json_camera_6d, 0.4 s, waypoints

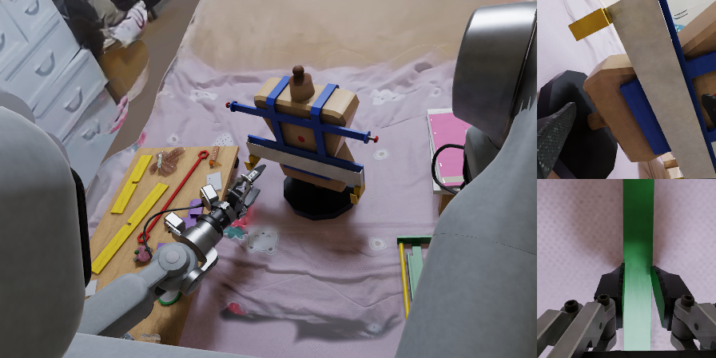R 412 269 792, 17 82 55, -97 4 24, 24. L -15 -2 984, 61 -59 53, 14 -58 -80, 95. Camera 860, -22 -64 -74
{"right": {"position": [0.412, 0.269, 0.792], "rotation": [-0.168, 0.575, -0.800, -0.971, 0.045, 0.236], "gripper": 0.024}, "left": {"position": [-0.015, -0.002, 0.984], "rotation": [-0.779, -0.566, 0.267, 0.145, -0.578, -0.803], "gripper": 0.095}}

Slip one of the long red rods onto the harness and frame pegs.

{"right": {"position": [0.408, 0.257, 0.775], "rotation": [-0.170, 0.573, -0.802, -0.970, 0.046, 0.239], "gripper": 0.000}, "left": {"position": [-0.065, 0.003, 1.010], "rotation": [-0.696, -0.706, 0.131, 0.352, -0.495, -0.794], "gripper": 0.095}}
